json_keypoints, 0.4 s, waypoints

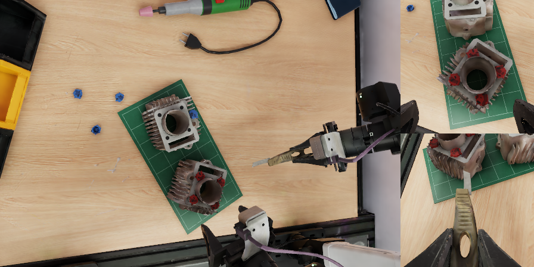R 259 -213 160, -23 64 -74, 97 20 -13, 23. L 136 -34 168, 57 22 -79, 28 -96 -6, 84. Camera 306 207 714, 0 -33 -94, -2 -94 33
{"right": {"points": [286.3, -289.9, 248.2, 238.4, -217.5, 162.7, 279.9, -209.1, 157.2]}, "left": {"points": [66.8, -60.7, 263.0, 150.4, -83.7, 165.2, 120.9, 15.4, 171.5]}}

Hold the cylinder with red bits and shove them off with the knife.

{"right": {"points": [287.2, -290.1, 247.0, 243.0, -216.6, 161.5, 275.2, -210.0, 157.0]}, "left": {"points": [75.9, -70.5, 236.5, 169.2, -92.8, 147.8, 136.2, 5.3, 148.8]}}
